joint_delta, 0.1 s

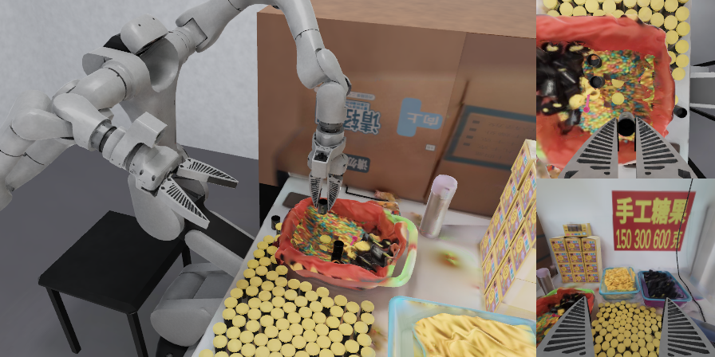R joints -130 -28 99 -168 135 -63 -39, 350 -332 378, 92 1 -38, 0 -100 -1, 119. L joints -45 2 141 -91 -87 39 -40, 482 36 140, 0 0 -100, -100 1 0, 27. Camera 670 -939 896, -28 78 -56, 94 34 0

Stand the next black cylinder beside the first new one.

L459540494397464509562496
